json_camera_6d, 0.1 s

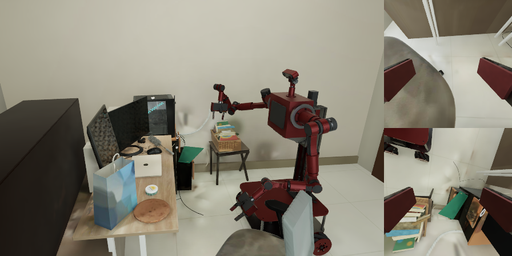R 247 -93 2395, -11 97 22, -94 -2 -35, 92. L 277 561 1641, -73 67 12, -15 -33 93, 92. Base. Camera 866, 0 -94 -34
{"right": {"position": [0.247, -0.093, 2.395], "rotation": [0.337, 0.246, -0.909, -0.935, -0.025, -0.354], "gripper": 0.092}, "left": {"position": [0.277, 0.561, 1.641], "rotation": [-0.667, -0.662, -0.340, -0.150, -0.328, 0.933], "gripper": 0.092}, "base": [0.000, 0.000, 0.000]}

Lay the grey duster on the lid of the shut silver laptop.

{"right": {"position": [0.248, -0.094, 2.395], "rotation": [0.336, 0.246, -0.909, -0.936, -0.025, -0.352], "gripper": 0.092}, "left": {"position": [0.277, 0.561, 1.640], "rotation": [-0.667, -0.663, -0.340, -0.150, -0.328, 0.933], "gripper": 0.092}, "base": [0.010, -0.001, 0.000]}
